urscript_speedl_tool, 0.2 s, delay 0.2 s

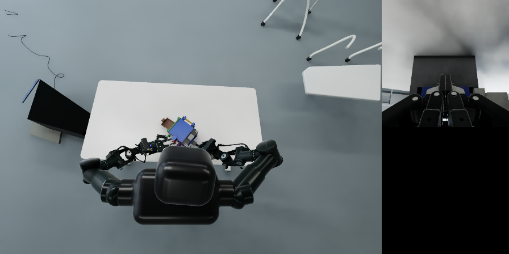R 55 1217 273, -55 71 45, -63 0 -78, 3. L -99 1164 290, 90 24 35, 37 0 -93, 29. Camera 1283, 1 95 31, 100 -1 0

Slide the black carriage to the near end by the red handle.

speedl(in_tool([0.014, -0.002, -0.012, 0.00, 0.00, 0.00]), a=5) # right
rq_move(246) # right
speedl(in_tool([0.000, 0.000, 0.000, 0.00, 0.00, 0.00]), a=5) # left
rq_move(171) # left
